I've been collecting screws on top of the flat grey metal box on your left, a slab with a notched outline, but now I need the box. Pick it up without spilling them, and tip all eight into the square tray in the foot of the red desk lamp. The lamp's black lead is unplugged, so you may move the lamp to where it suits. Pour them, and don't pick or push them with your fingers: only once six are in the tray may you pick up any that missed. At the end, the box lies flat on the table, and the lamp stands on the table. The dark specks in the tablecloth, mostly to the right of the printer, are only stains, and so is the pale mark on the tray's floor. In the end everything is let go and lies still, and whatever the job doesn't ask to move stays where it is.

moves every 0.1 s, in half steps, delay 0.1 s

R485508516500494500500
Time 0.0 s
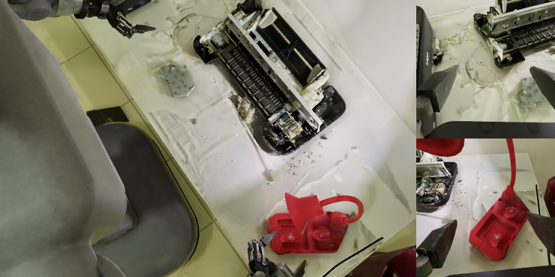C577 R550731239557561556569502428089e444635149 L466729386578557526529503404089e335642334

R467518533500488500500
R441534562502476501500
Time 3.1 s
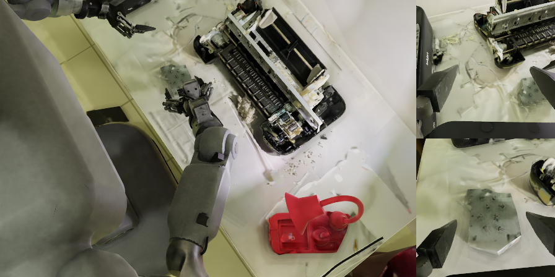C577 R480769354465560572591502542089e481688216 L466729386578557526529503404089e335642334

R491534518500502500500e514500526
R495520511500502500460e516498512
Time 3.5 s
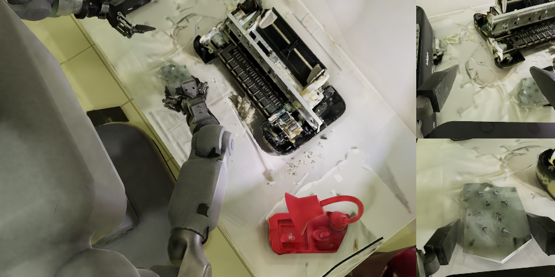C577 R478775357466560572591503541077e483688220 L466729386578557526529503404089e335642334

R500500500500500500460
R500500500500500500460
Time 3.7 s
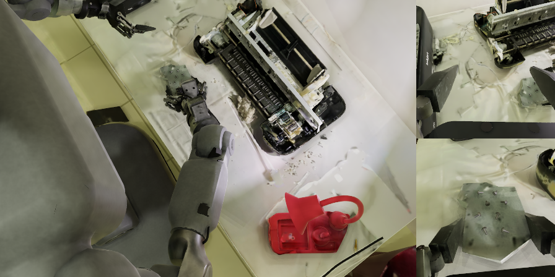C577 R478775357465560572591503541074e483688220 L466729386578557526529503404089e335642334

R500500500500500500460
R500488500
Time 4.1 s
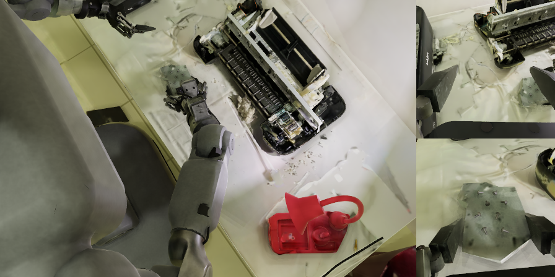C577 R479774357466560572591503541074e483688219 L466729386578557526529503404089e335642334

R500446504
R501450506e519492479
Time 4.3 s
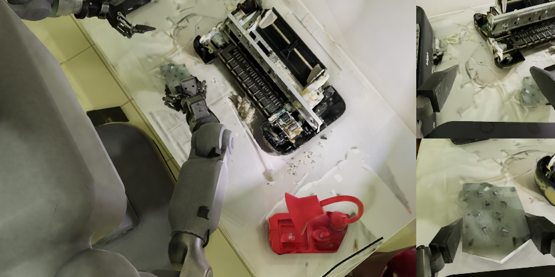C577 R478770356466561572591503541074e483687217 L466729386578557526529503404089e335642334

R502458504e521492482
R502476501
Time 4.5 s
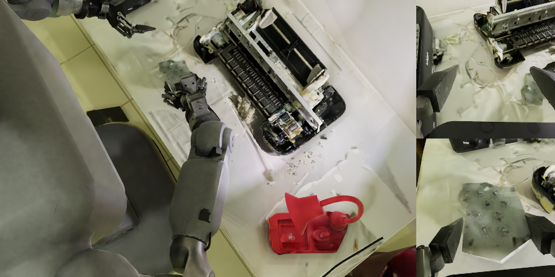C577 R478766357466560572591503541074e485687216 L466729386578557526529503404089e335642334

R501488503
R501494503
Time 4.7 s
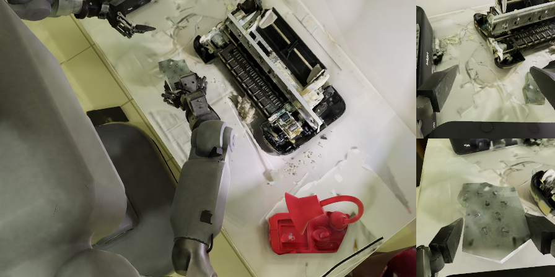C577 R478764357466560572591503541074e486686215 L466729386578557526529503404089e335642334

R501496503
R501496503
R501496503
R501496503
hold
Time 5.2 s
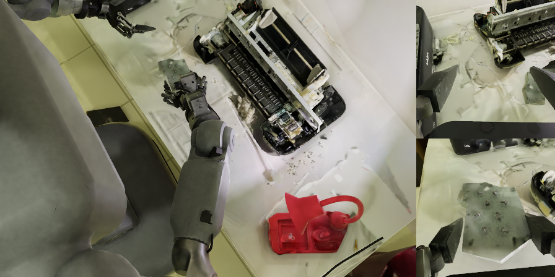C577 R478764357466560572591503541074e486686215 L466729386578557526529503404089e335642334

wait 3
R507498485500504500490
R514498471502508501490
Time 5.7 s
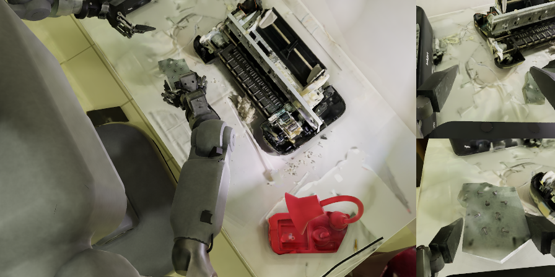C577 R479763357466560572591502541074e486686214 L466729386578557526529503404089e335642334

R524502444500514500490
R530502427499520502490
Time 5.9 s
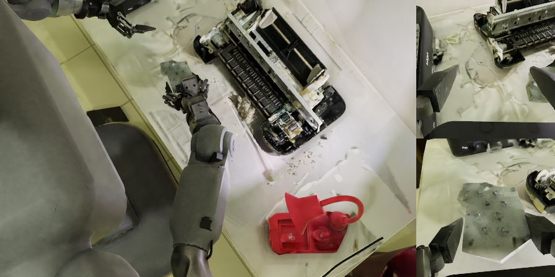C577 R481763354469559574593502538074e485686210 L466729386578557526529503404089e335642334

R537500410499524502490
R541500396499526502490
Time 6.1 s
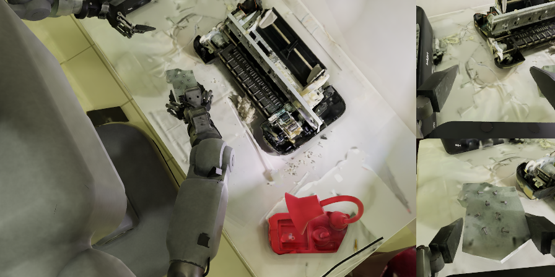C577 R485763346474559576595502530074e482684202 L466729386578557526529503404089e335642334

R544500391501528503490
R545502389501528503490
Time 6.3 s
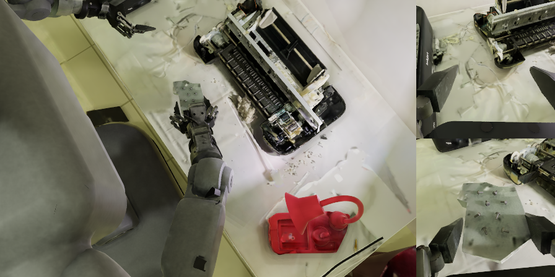C577 R489762336481559579598503521074e479681193 L466729386578557526529503404089e335642334

R544502388498528503490
R545502386498528503490
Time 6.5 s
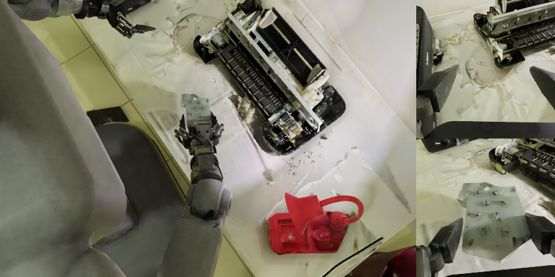C577 R495762325489558581599504511074e476677184 L466729386578557526529503404089e335642334

R545500389499528502490
R546504387497528501490
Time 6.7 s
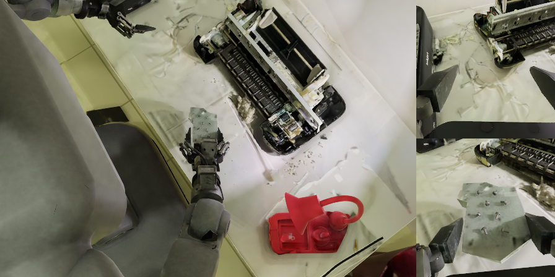C577 R500762315497558581600505501074e473672176 L466729386578557526529503404089e335642334

R545504389499528502490
R545504389499528502490
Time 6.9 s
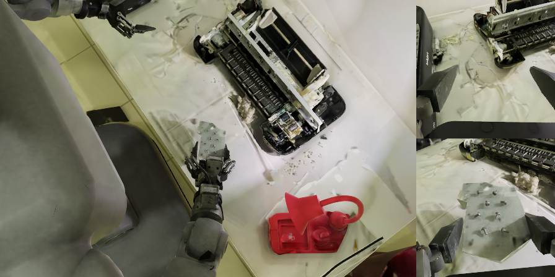C577 R505762304505558581599505490074e470667170 L466729386578557526529503404089e335642334

R546506387496528502490
R546504387498528503490
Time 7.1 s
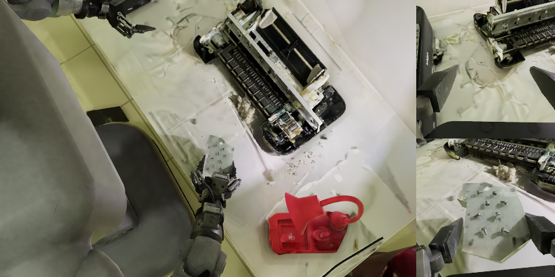C577 R510762293513558580598506480074e467662164 L466729386578557526529503404089e335642334

R548502388499528502490
R547506385497528501490
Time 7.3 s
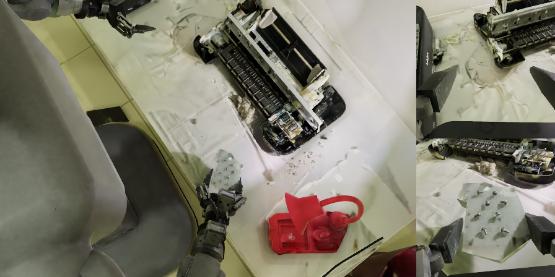C577 R515761283520558579595507470074e465658160 L466729386578557526529503404089e335642334

R547508385497528501490
R546508387497526501490
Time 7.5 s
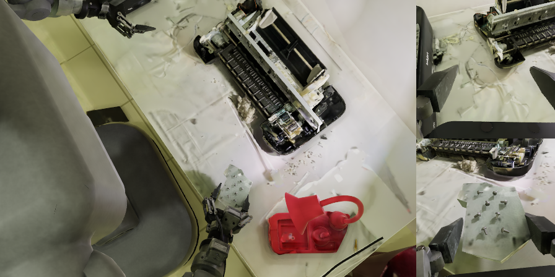C577 R521761272528558577592508460074e463653157 L466729386578557526529503404089e335642334

R547508385496526502490
R550508385498528503490e470470483
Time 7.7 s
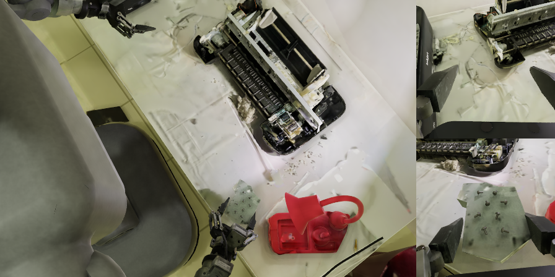C577 R524761264534558574588508454074e462650155 L466729386578557526529503404089e335642334

R549506387499528502490e470476488
R548506388497528501490
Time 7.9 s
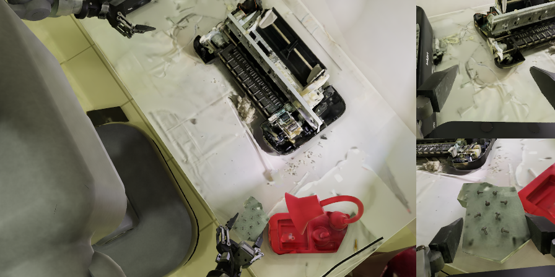C577 R531762250542558570582509443074e459647153 L466729386578557526529503404089e335642334

R542508401497524501490
R538506411497522501490
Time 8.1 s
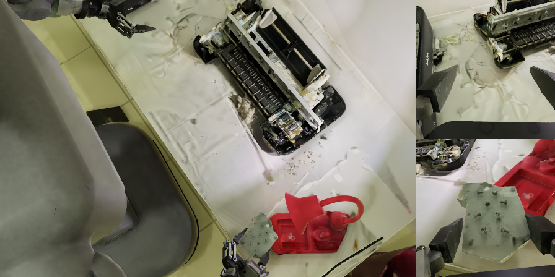C577 R535762242547559566577509437074e457645152 L466729386578557526529503404089e335642334

R529504433497516501490
R520502451499510502490
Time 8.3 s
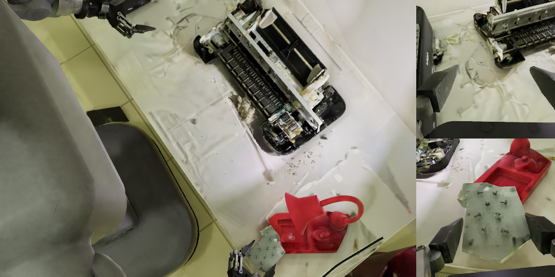C577 R539762232552559561571509430074e456643151 L466729386578557526529503404089e335642334

R510502473
R504502486
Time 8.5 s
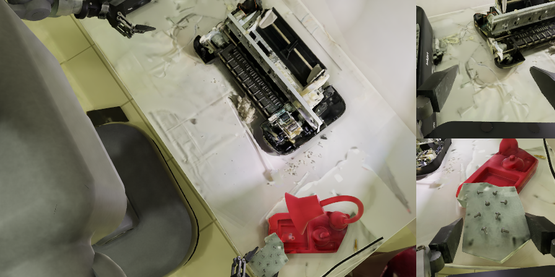C577 R541762228554559560569510428074e456643151 L466729386578557526529503404089e335642334

R499502494
R500502496
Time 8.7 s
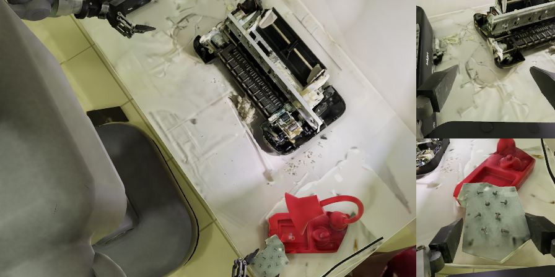C577 R541763228554559560569510428074e456643151 L466729386578557526529503404089e335642334

R500502496
R500500496
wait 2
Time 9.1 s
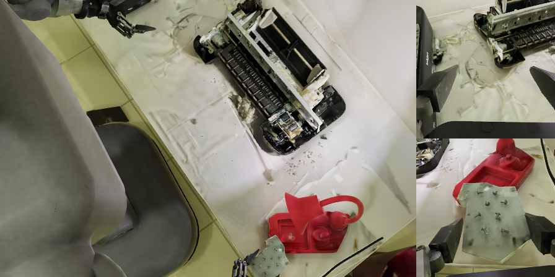C577 R541763227554559559569510428074e456643151 L466729386578557526529503404089e335642334

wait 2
R511504509495500504490
R520508520490500508490
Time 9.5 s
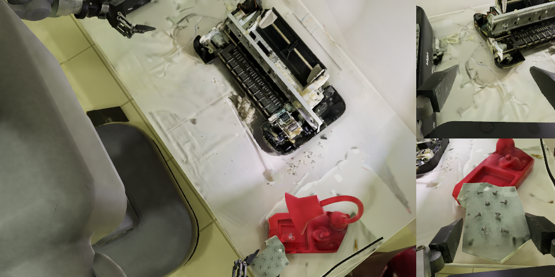C577 R541763227554561559568510428074e456643151 L466729386578557526529503404089e335642334

R532502532492500509490
R531502534492500509490
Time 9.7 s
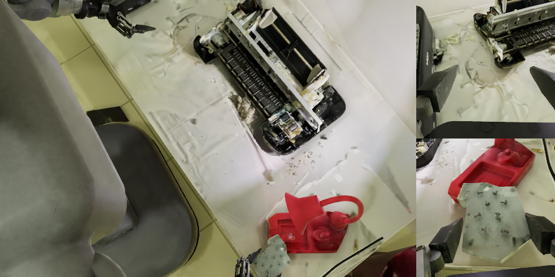C577 R543764228551565556568509427074e458643151 L466729386578557526529503404089e335642334

R519498522492500509490
R507492514493500507490
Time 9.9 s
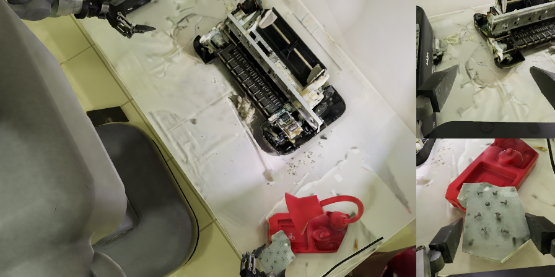C577 R546765231549569554567509427074e460643151 L466729386578557526529503404089e335642334

R501492506493500507490
R501492503495500508490
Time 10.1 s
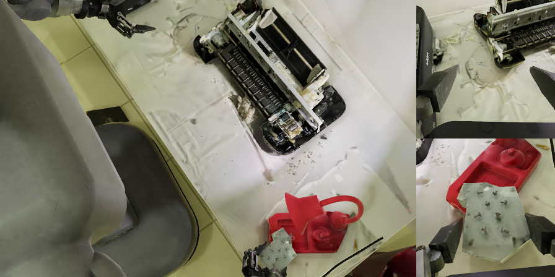C577 R546765232547572552567509426074e462643151 L466729386578557526529503404089e335642334

R502492501494500506490
R503492502494500506490
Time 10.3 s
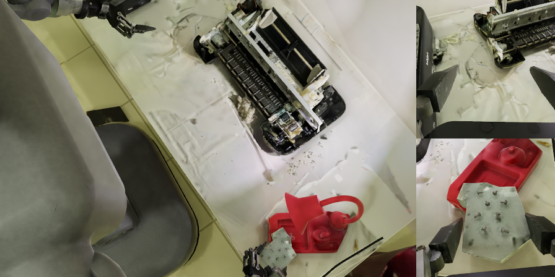C577 R546765232545574551567510426074e463642150 L466729386578557526529503404089e335642334

R501494503493500507490
R503492502494500506490
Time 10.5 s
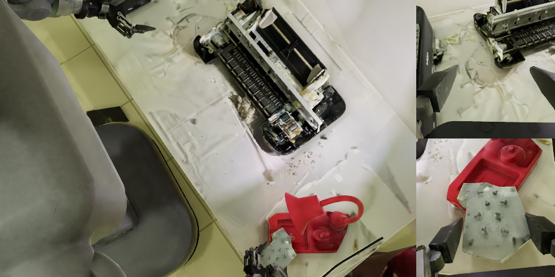C577 R546764231543576548567509426074e464641150 L466729386578557526529503404089e335642334

R502492504494500506490
R501494503494500506490
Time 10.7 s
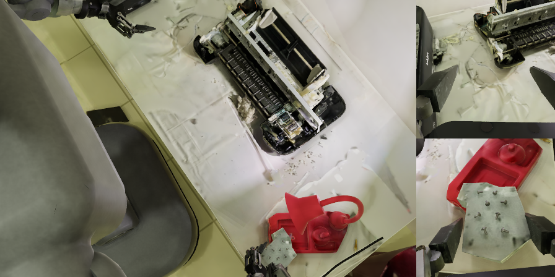C577 R546764231541579546566509426074e466640149 L466729386578557526529503404089e335642334

R502492504494498506490
R505492503494500506490
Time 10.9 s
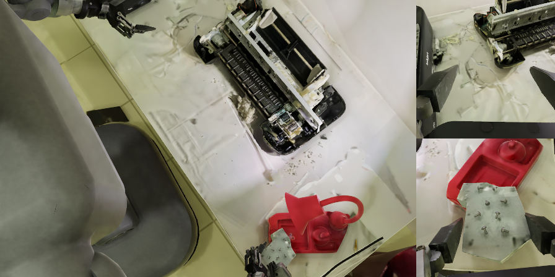C577 R545764231539581544566509426074e467639149 L466729386578557526529503404089e335642334

R507490504494500506490
R504492505496500507490
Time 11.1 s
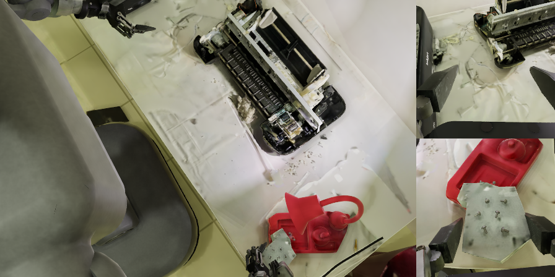C577 R545763231537583542566509425074e468639149 L466729386578557526529503404089e335642334

R507492504493500507490
R505492503491500506490
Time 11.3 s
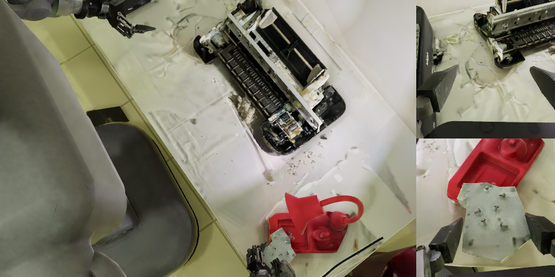C577 R545763231535584541566509425074e469638149 L466729386578557526529503404089e335642334

R507488507493500507490
R506490506492500509490
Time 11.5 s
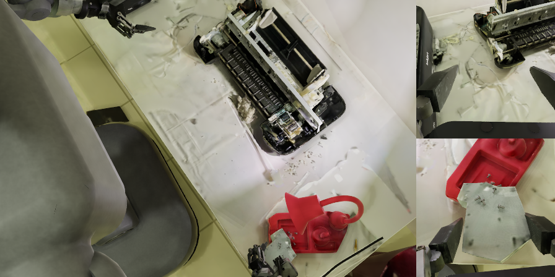C577 R545762231532587538565509425074e471638149 L466729386578557526529503404089e335642334

R508490505492498509490
R507490507493498507490
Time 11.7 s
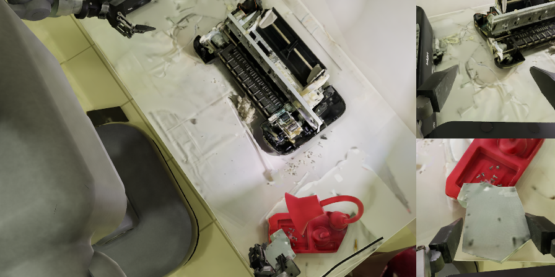C577 R545762231528589535565509425074e473639149 L466729386578557526529503404089e335642334

R507492504
R504496505e518490497
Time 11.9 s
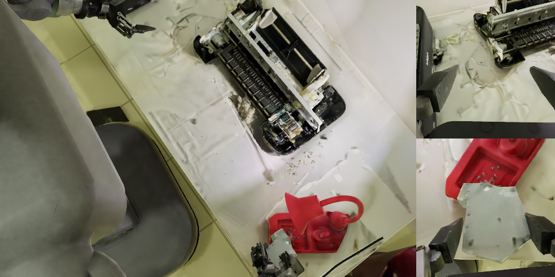C577 R546761231526591533565509425074e475639149 L466729386578557526529503404089e335642334

Re516490498
hold
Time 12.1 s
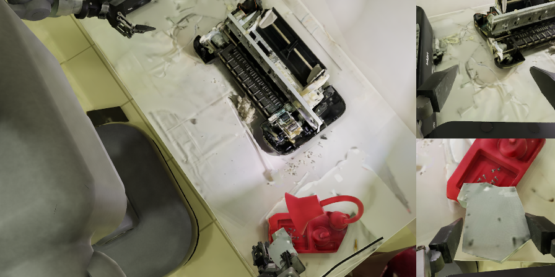C577 R546761231526591533565509425074e476638149 L466729386578557526529503404089e335642334

hold
hold
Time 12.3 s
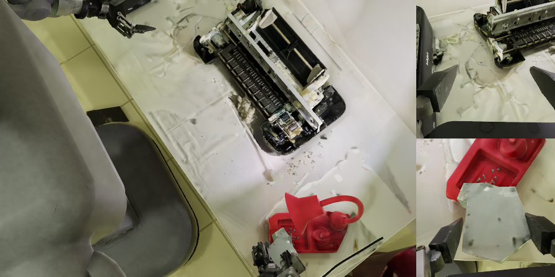C577 R546761231526591533565508425074e476638149 L466729386578557526529503404089e335642334

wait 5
R484500514505502492490
R470498528512502481490
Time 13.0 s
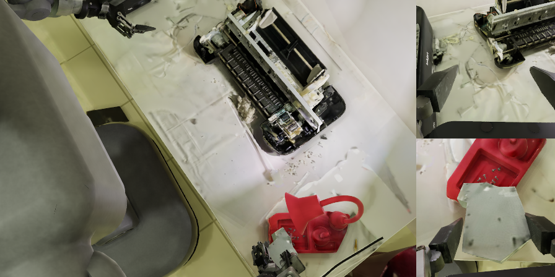C577 R547760232528590533565508425074e476638149 L466729386578557526529503404089e335642334

R439502544519500479490
R430504550522500474490
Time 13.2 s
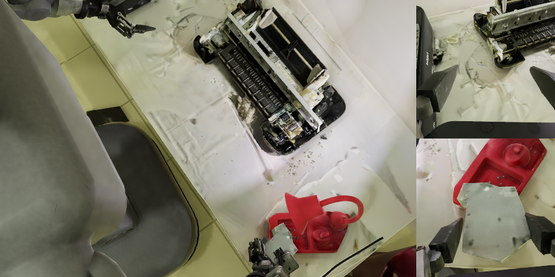C577 R545759236536585538566506425074e471639149 L466729386578557526529503404089e335642334

R428512563521502475490
R430522572520502477490
